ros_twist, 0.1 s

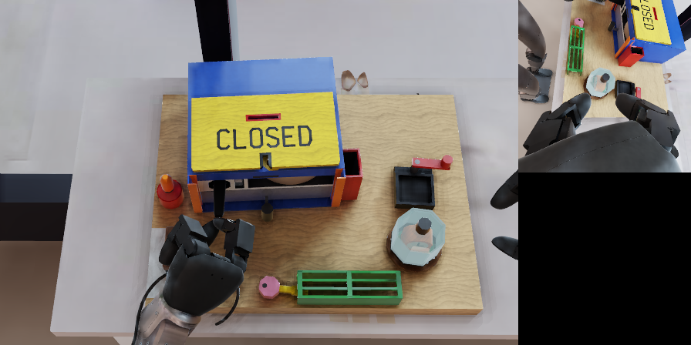R 303 -244 189, 22 63 -74, 95 3 31, 30, tips -12 57 127, -12 95 125, -47 34 57. L 333 84 88, 90 -3 -44, 23 -81 53, 0, tips 20 74 116, 24 80 120, 51 33 44. Camera 3 2 892, 45 3 -89, 4 -100 -1

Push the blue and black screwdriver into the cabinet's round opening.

right_twist: {linear: {x: 0.000, y: 0.000, z: 0.000}, angular: {x: 0.00, y: 0.00, z: 0.00}}
right_gripper: {position: 0.036}
right_thumb: {thumb_x: 0.000, thumb_y: 0.000, thumb_z: 0.000}
right_index: {index_x: 0.000, index_y: 0.000, index_z: 0.000}
right_middle: {middle_x: 0.000, middle_y: 0.000, middle_z: 0.000}
left_twist: {linear: {x: 0.000, y: 0.001, z: 0.004}, angular: {x: 0.00, y: 0.00, z: 0.00}}
left_gripper: {position: 0.000}
left_thumb: {thumb_x: 0.000, thumb_y: 0.000, thumb_z: 0.000}
left_index: {index_x: 0.000, index_y: 0.000, index_z: 0.000}
left_middle: {middle_x: 0.000, middle_y: 0.000, middle_z: 0.000}
